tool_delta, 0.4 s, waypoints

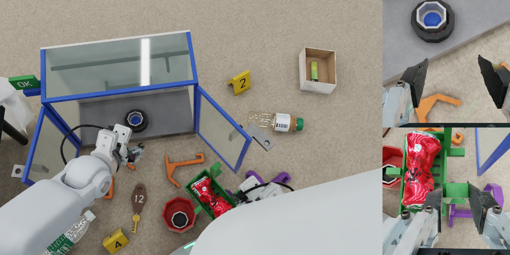R 121 995 194, -36 83 43, 77 0 64, 27. L -171 1074 357, 19 81 56, 95 0 -33, 58. Camera 1172, 0 94 35, 100 0 0

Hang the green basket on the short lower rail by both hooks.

R579472561510502484473 L430566430484530515501
